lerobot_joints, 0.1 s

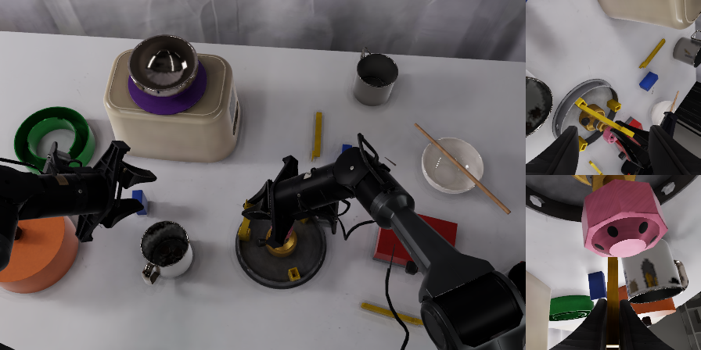R joints 20 119 -87 55 55 97, 353 48 120, -2 72 -69, -98 11 15, 8. L joints 10 84 -58 -52 60 -15, 338 219 209, 41 -58 -71, 62 -39 68, 47. Camera 5 6 981, 43 3 -90, 7 -100 0
{"right_j1.pos": 19.8, "right_j2.pos": 119.2, "right_j3.pos": -87.1, "right_j4.pos": 55.3, "right_j5.pos": 54.7, "right_j6.pos": 97.2, "right_grip.pos": 8, "left_j1.pos": 9.7, "left_j2.pos": 83.6, "left_j3.pos": -58.2, "left_j4.pos": -51.5, "left_j5.pos": 60.1, "left_j6.pos": -15.3, "left_grip.pos": 48}

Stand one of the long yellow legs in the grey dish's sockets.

{"right_j1.pos": 20.2, "right_j2.pos": 119.6, "right_j3.pos": -86.2, "right_j4.pos": 56.0, "right_j5.pos": 53.7, "right_j6.pos": 96.0, "right_grip.pos": 0, "left_j1.pos": 9.7, "left_j2.pos": 83.6, "left_j3.pos": -58.2, "left_j4.pos": -51.5, "left_j5.pos": 60.1, "left_j6.pos": -15.3, "left_grip.pos": 48}
